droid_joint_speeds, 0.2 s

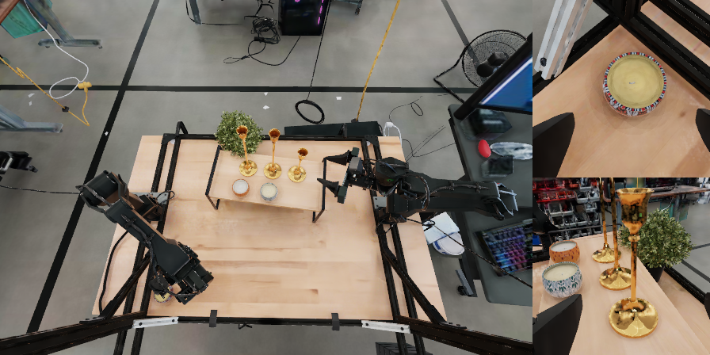R joints -10 39 26 0 11 4, 88 -174 252, 37 90 -23, 92 -38 -1, 79. L joints -42 99 58 -53 36 93, -258 330 75, -39 45 -81, 71 71 6, 79. Camera -252 7 928, 42 1 -91, 2 -100 0

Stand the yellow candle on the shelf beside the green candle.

[0.00, 0.00, 0.00, 0.00, 0.00, 0.00, 0.00, 0.05, 0.30, 0.06, -0.06, 0.24, 0.58, 0.00]
